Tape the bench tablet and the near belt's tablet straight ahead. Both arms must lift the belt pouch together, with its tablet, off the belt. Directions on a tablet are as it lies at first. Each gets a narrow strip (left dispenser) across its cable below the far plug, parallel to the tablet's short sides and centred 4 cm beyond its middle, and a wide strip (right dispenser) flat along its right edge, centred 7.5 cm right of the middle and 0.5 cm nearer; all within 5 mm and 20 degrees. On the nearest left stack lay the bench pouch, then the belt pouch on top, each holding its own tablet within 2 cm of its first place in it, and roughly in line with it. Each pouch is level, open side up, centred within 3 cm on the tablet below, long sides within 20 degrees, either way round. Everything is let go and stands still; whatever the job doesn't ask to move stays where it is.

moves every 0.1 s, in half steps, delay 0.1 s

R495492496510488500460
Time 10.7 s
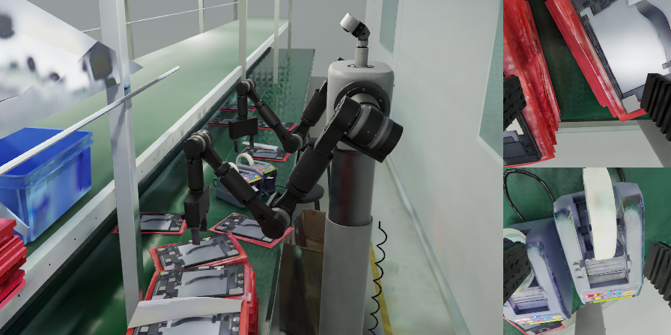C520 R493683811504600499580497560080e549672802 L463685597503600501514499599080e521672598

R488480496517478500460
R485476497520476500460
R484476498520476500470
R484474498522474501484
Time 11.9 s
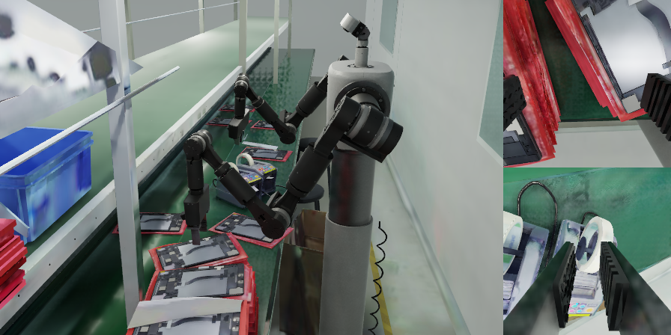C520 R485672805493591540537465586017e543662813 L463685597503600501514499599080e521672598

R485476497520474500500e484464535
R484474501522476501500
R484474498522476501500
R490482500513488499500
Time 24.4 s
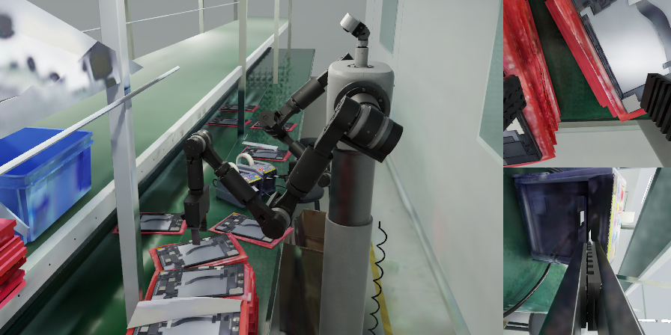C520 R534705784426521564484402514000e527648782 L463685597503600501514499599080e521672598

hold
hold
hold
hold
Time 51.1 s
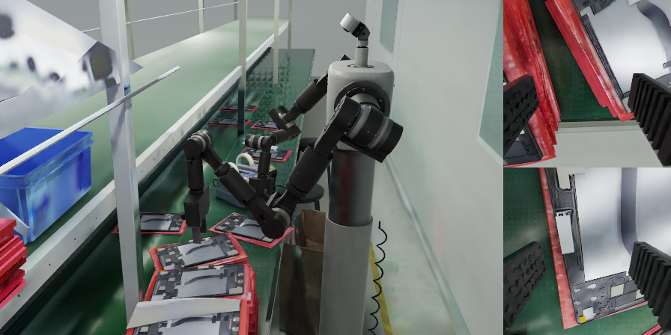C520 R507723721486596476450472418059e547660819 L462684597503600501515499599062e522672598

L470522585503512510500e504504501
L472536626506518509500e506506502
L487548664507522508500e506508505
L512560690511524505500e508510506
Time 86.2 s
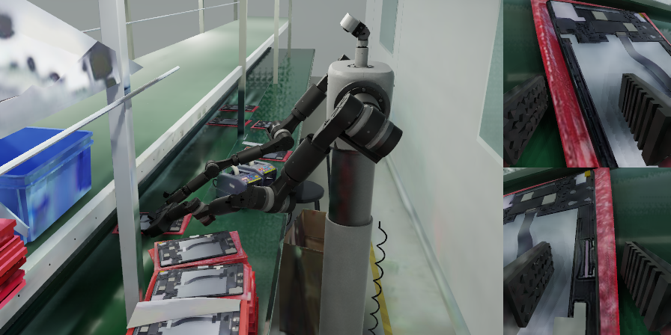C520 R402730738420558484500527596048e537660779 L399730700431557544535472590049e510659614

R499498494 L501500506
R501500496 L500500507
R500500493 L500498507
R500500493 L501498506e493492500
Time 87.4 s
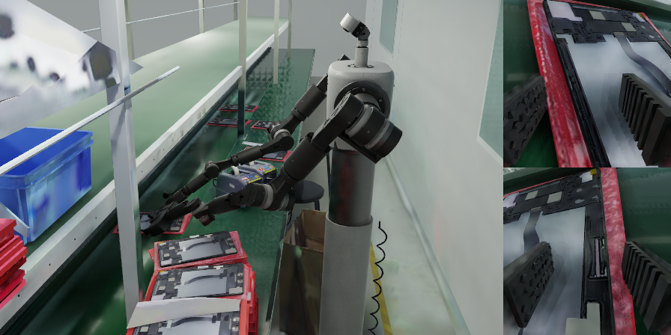C520 R402730737420558484500526596048e537660778 L398730701431557544534472590049e509657615

R499498494 L501500506
R501500496 L502500504
hold
hold
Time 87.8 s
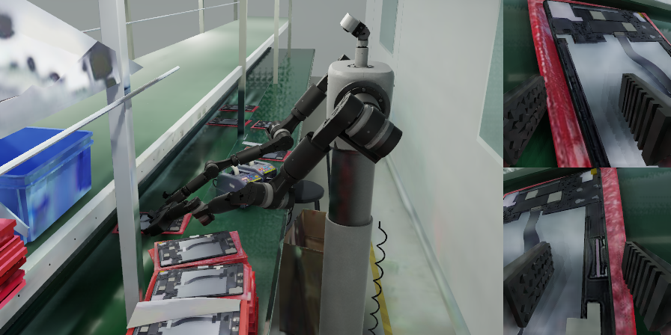C520 R401730737420558484500526597048e536660777 L398730702430557544534473590049e509657616

R501498496
hold
R500498493 L501498506
R501496491 L503496510
R500496493 L503494510
R501480488 L502478511
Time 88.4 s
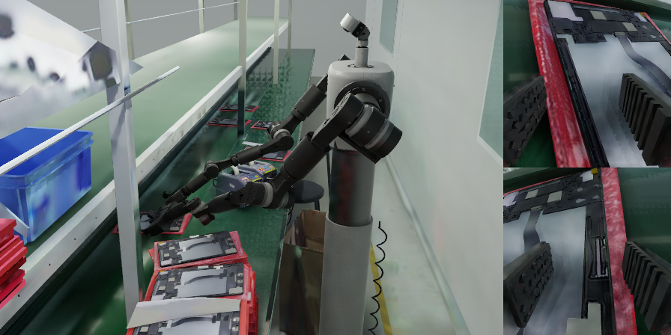C520 R402730737421559485500526597049e537660777 L398730702430557543534473590050e509656616

R499460484 L499460514
R498472489 L499470512
R499490492 L501486508
R500496493500500500507 L504494508502502501507
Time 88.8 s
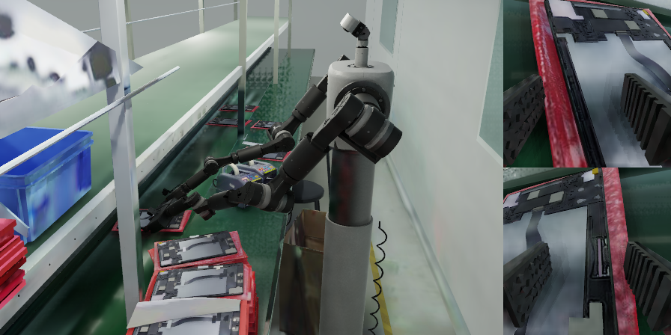C520 R402726736421559485501525597051e538661777 L398727701431559542532473591052e507656614

R499496494 L501496508
R500496493 L501496508
R500496493 L503496510
R500498493 L503494510
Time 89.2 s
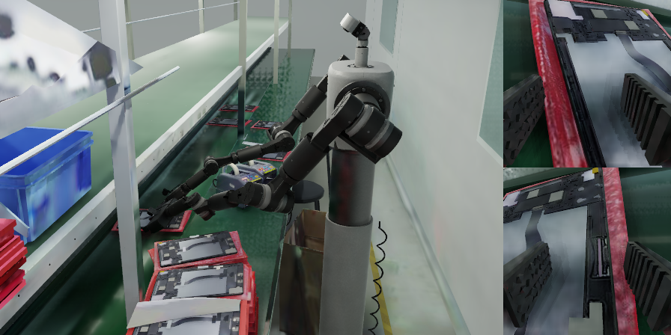C520 R402726736421560485501525597051e538661777 L398727701430558542533473591052e507656613

R499496494 L503494510
R501496496 L503494510
R527474490497506500500 L520472503
R549452487497512500500 L540452497500498500500
R546470484499508502500 L537470497
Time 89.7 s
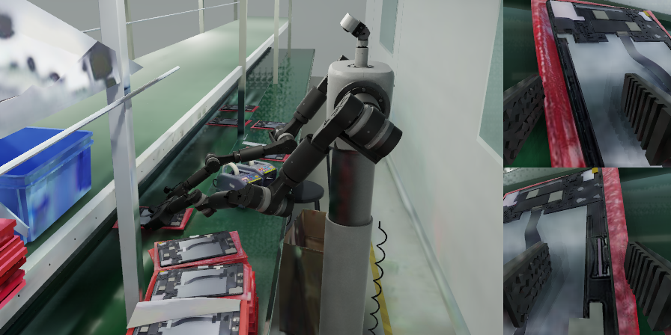C520 R405722736421560488504525597051e542665776 L400723701430558541532474591052e508658610

R536492484499506502500 L526490502e530534490
R531500485497506500500 L522498501e536536502
R531500485497504500500 L528502506505498496500
R529498487497506500500 L525498503
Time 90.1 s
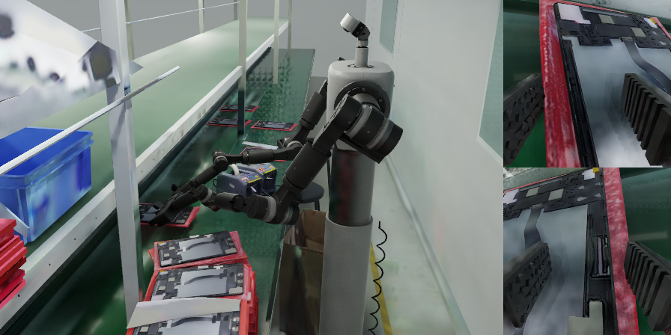C520 R413720734420559492509525596051e551672773 L405720700430558541532475591052e512664605

R528498488498506499500 L522496504
R524498488498504499500e517510497 L518498503502498501500e522520501
R524498488499504502500e517510500 L519498504e526522504
R524496490500504503500 L525500506
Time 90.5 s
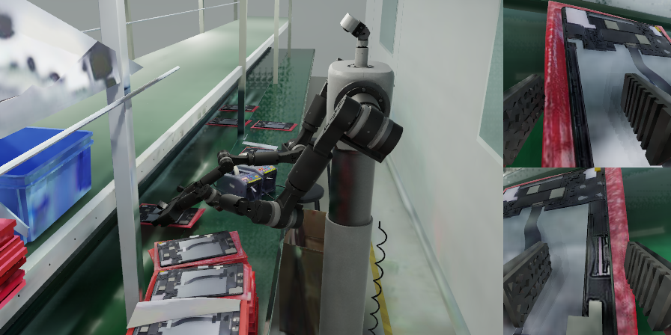C520 R418721733420560495513525596051e556675770 L409720699429558540531475592052e515667603

R528498488499506502500 L525500503
R529500487498506499500 L525500503
R529500487498504499500e521512495 L525500503
R528498488499504502500e520510500 L523500502503498500500
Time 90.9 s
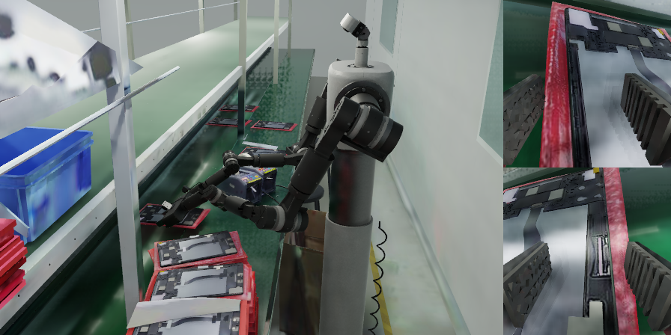C520 R424721732420560499517525595051e561678768 L413720699429558540531475592052e519670602

R523498489 L520500503e522516504
R524500488497504500500 L522502504e523516502
R525498489498506499500 L525502503
R528500488500504500500e517508500 L525502503
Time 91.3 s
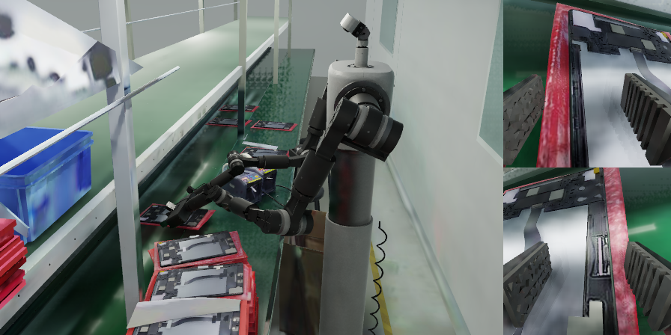C520 R429721731420560502520525595051e566680768 L417720698428557540530474592052e522674601

R528498488499504502500e518508506 L525500503501498498500
R527498490 L526500502
R527498490499504502500 L526500504
R521500491 L521502505
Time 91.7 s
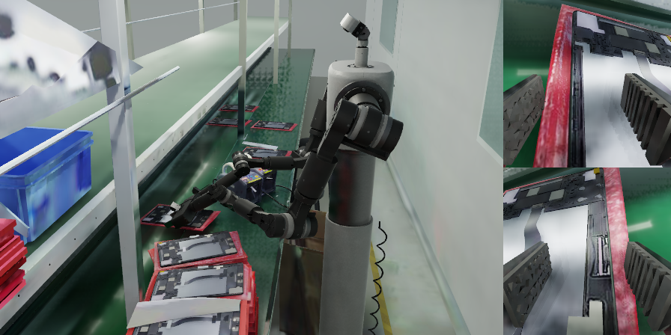C520 R435721729420559504523525594051e570682767 L421720697428558539529474592052e526676600

R524500488497504500500 L522502504e523514502
R527498490e511506508 L526502502e528516503
R528500488498502499500e509506514 L528504503
R525500493502502501500 L528502503503498500500
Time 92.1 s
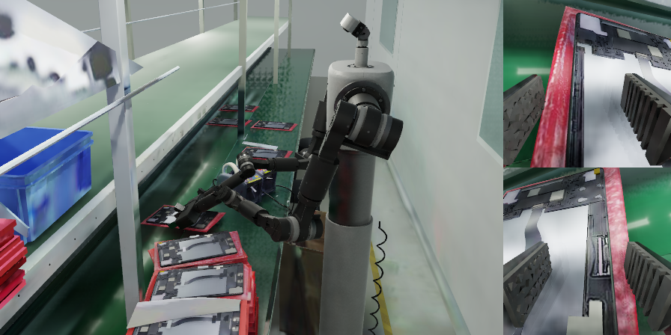C520 R440722728420560506526525593051e574684766 L425721696428558538529474592052e530679599

R526498492499504502500 L528502503
R530500490 L528504503
R521500491499502502500e509504509 L520502503
R521500491499504502500e506504509 L522502504
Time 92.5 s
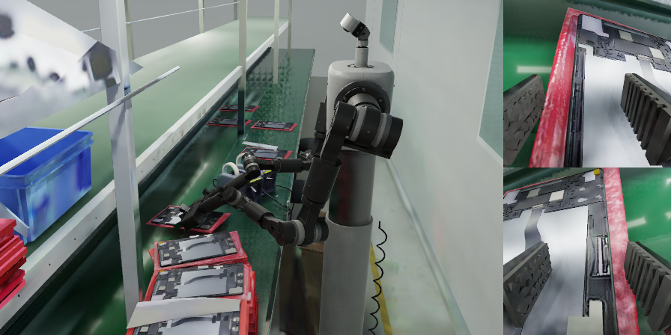C520 R446722727420560508528525592051e578685766 L430721696428557538528474592052e534681598

R523498492 L525502503
R527500490500502500500 L528504503
R529502491 L529504501
R527502490497502500500 L527504500501498498500e529514504
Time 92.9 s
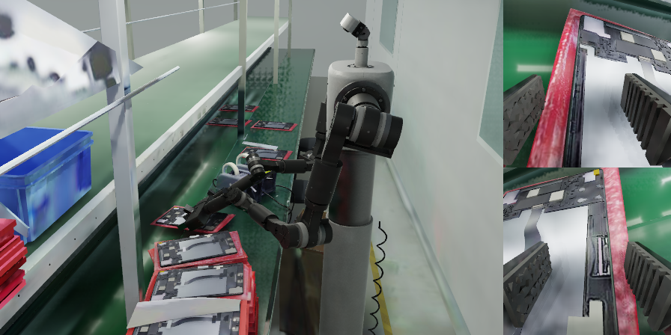C520 R451723726420559510530525592051e580686767 L434722695427557538528474592052e537683597

R524500490497504500500 L526504502e530512507
R521500491e504502508 L524504505
R519502491e500502517 L519504504
R514502495 L519506504
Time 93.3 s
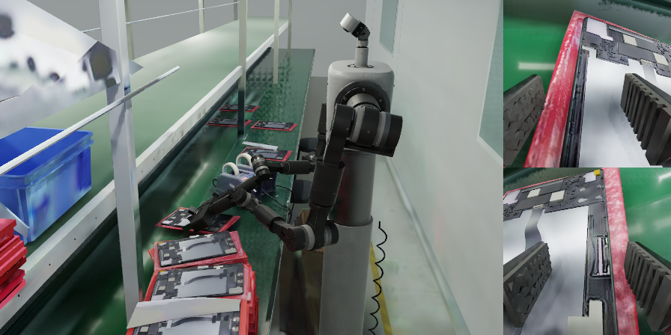C520 R456724725421560512532525591051e584687767 L438723694427558537527474593052e541685597

R514502495 L518508503
R514502495 L516508505
R511502495499502502500 L516506505
R511502495 L515504503
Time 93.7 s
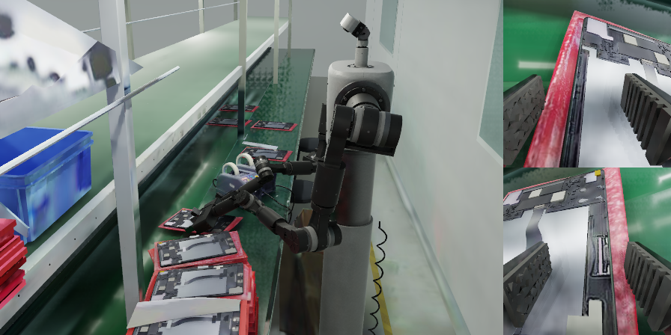C520 R459725725420559512532525591051e585687768 L441724694427558537527474593052e544686597

R510502493e496500512 L514504505
R509502494e494500515 L514502505e516506505
R505500496 L512502504e516506505
R507500498 L511504505
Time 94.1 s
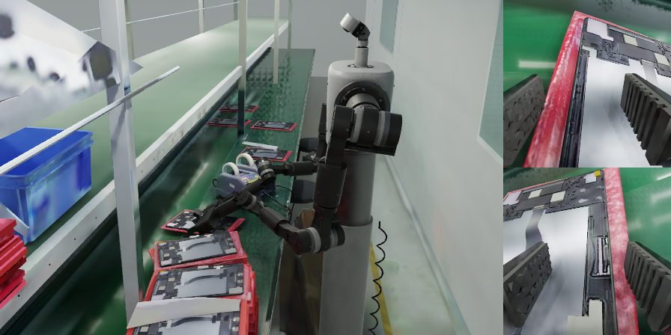C520 R461726724420559512533525591051e586688770 L443725694427558537527475593052e546687596

R507498498 L511502505
R505498496 L509502504
R505500496 L508502506
R504500495 L508500506
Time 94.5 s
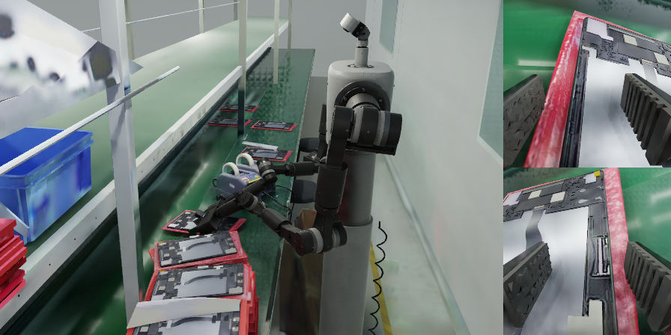C520 R462727724420559512533525591051e587688770 L444726694427558537527474593052e548688597

R504498495e491498509 L508500506
R505498496e490498510 L508500506
R502496497 L508500506
R500498497 L506502505
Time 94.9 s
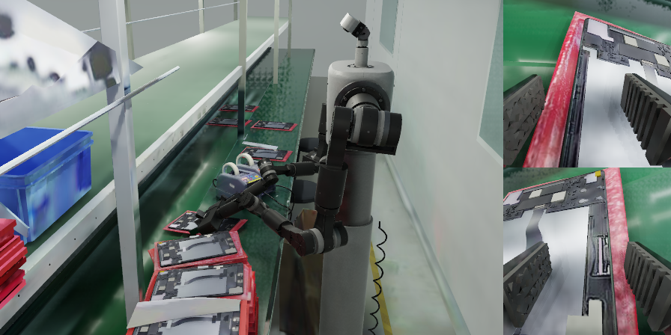C520 R463727724420559512533525591051e586688772 L445726694427558537527474593052e548688596

R498500496 L505504506
R500500497 L504504505
R500500497 L504504505
R500500497 L504504505
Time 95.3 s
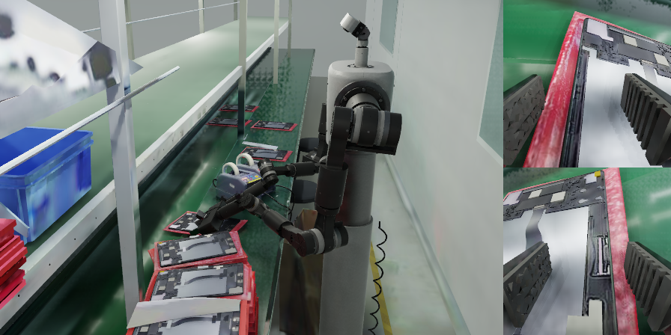C520 R463728724420559512533525591051e586688772 L445727694427558537527474593052e549688596

R500502497 L504504505
Re488498506 L504502508
Re488498506 L505502506
R497496498 L504500505
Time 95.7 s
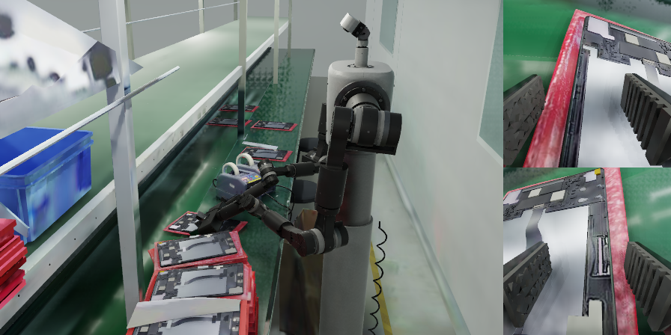C520 R464729724420559512533525591051e586688773 L445728693427558537527475593052e549688596

R500496497 L504498505
R500496497 L504498505
R500496497 L502498507
R500496497 L502498507
R498496496 L504498505
R498496496 L505498506
R500496497 L502498507
R502500504 L501504498
R505506511 L499508492
R509504519500502500514 L495506484502500501514
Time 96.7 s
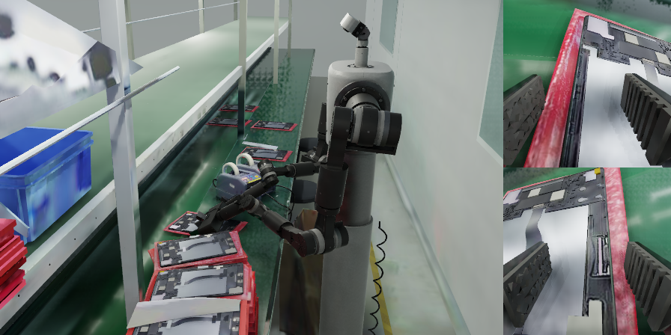C520 R464729724420559512532526591050e586688774 L446728693427557538527474592052e549688596

R511500525500502500506 L492500477500500500505
R505498516 L495502484500500500495
R505484514 L495482489
R503466512 L498468489
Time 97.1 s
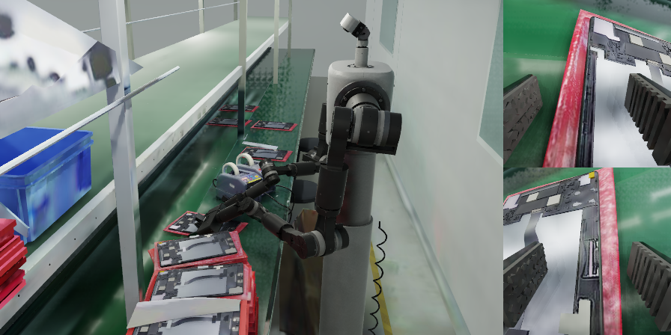C520 R465727726420559511532527591057e587689776 L445728691428557539528472592058e548688593

R501452508500500500491 L472452474500500500491
R499444504500500500491 L443442459500500500491
R499440502 L431438449
R497440500 L429436448e449476468
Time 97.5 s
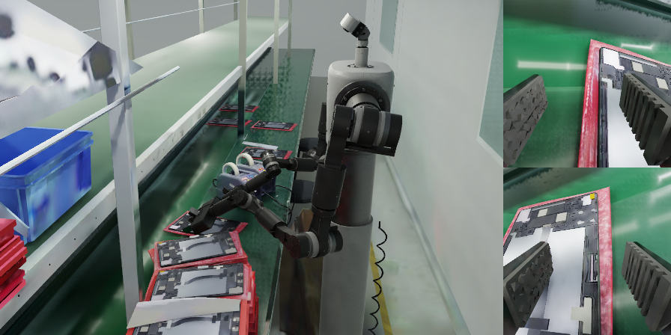C520 R466718728420559511532527591049e587689778 L438719685428558539528472592050e542686588

R497464500 L458462469e473486486
R499488502 L488486493
hold
hold
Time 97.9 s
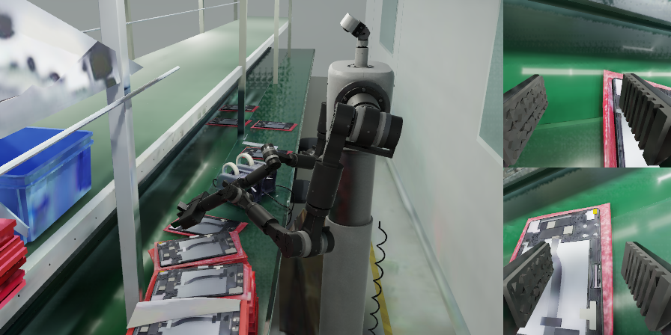C520 R466712728420559511532527591049e585688777 L430711680427557539528472592050e537684584

hold
R499498502515496496467
R499496502529490491467
R498494496531488488484
R498492499531488488500
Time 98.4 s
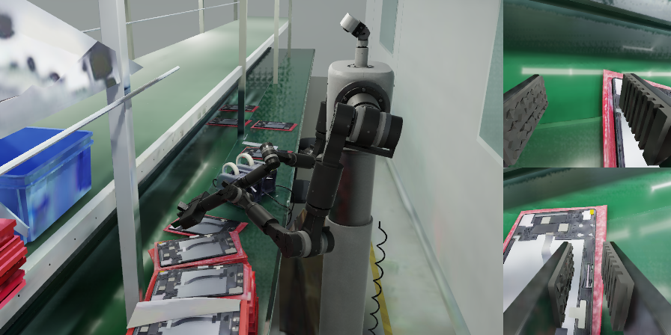C520 R466712729422561516529512595019e582687777 L431711680428557539528472592050e537684584

R497490498530488490500
R497492498530490490500
R497492498530490490500
R497492498530488490500e461484496
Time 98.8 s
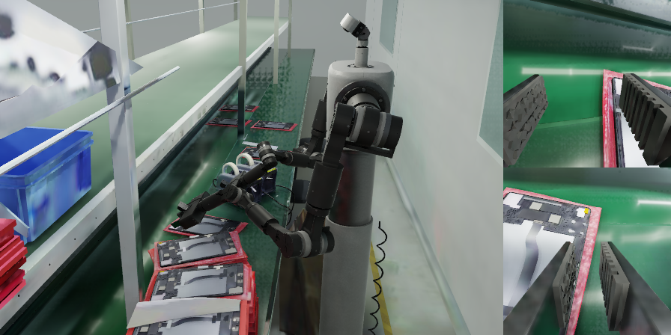C520 R466711729427563524520486597017e575685775 L431711680428557539528472592050e537684584

R497492498530488490500e460482498
R496490499531488491500
R497492498533488489500
R498492496531488488500
